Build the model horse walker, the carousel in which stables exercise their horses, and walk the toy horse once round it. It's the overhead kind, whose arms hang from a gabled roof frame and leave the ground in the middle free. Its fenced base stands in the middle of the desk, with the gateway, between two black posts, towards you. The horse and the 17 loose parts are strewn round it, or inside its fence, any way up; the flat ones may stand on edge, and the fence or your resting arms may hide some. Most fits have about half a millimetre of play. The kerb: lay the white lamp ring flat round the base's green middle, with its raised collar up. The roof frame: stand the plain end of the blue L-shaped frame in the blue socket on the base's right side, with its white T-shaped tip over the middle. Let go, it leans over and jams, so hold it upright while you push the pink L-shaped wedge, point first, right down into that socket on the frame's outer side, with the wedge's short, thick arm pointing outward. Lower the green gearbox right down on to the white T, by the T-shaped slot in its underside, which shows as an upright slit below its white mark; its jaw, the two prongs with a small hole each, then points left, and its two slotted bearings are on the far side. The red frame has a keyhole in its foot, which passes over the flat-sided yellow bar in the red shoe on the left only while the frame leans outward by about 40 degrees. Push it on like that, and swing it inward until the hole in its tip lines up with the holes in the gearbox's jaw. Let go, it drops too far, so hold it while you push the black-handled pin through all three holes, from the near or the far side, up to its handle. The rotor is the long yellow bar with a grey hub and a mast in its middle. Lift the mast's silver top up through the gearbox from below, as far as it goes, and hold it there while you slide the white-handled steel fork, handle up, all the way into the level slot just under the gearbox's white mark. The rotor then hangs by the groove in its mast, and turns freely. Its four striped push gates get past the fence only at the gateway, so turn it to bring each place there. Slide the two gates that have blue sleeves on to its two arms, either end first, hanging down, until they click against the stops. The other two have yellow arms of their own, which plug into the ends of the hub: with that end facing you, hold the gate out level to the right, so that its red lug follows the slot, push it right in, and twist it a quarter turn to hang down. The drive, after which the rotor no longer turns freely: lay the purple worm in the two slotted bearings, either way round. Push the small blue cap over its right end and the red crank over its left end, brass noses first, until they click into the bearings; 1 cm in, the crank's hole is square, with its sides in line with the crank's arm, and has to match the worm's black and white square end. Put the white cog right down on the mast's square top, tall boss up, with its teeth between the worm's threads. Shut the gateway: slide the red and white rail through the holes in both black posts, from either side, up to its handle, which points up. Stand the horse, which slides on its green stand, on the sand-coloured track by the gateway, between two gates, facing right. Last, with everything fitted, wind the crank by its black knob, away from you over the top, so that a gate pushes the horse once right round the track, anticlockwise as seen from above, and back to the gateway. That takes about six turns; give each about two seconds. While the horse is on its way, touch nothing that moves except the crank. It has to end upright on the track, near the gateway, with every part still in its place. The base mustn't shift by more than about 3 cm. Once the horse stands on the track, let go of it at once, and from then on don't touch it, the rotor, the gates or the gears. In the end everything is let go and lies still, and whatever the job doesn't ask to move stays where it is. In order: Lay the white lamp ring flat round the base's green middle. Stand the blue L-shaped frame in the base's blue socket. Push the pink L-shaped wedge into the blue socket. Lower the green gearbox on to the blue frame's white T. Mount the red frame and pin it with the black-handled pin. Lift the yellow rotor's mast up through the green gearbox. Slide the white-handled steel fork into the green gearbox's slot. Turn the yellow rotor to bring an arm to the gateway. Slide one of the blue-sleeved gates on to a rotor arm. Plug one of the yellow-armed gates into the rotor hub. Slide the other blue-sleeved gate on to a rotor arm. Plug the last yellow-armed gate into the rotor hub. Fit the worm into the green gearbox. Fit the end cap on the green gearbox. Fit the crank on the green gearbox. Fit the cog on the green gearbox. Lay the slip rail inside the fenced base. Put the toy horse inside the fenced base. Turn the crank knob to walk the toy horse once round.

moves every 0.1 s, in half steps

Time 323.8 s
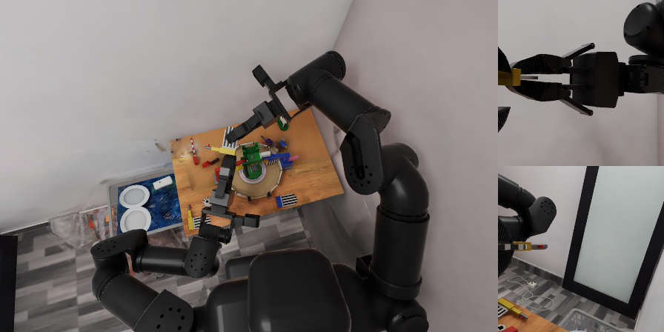C572 R480661322417529453513593535004e561612286 L481668314520465592513594533029e398681235

R495514485 L497484501
R497514486 L497484501
R497514486 L497484501
R497514486 L497484501
R497514486 L497484501
R497514486 L497484501
R497514486 L497484501
R497514486 L497484501
R497514486 L497484501
R497514486 L497484501
R497514486 L497488491
R497514486 L494494480
R499514487 L491498473
R499508494 L494508477
L495518485492502502500e489510465
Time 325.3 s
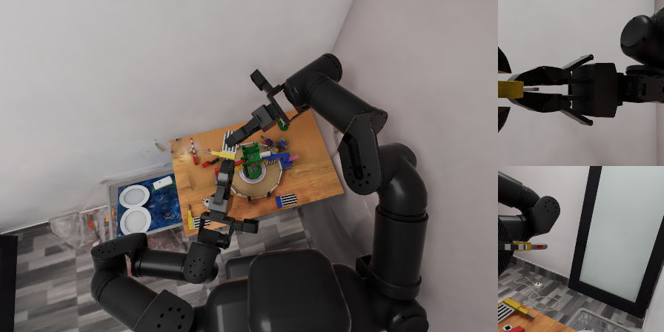C572 R479663320418530451514593533004e560612286 L480667310519463591514593535030e397682234

L495526490486504503500e485506457
L492532490483502504500
L495522492486502503500
L497520498487504501500
L496526502486504500500e487498465
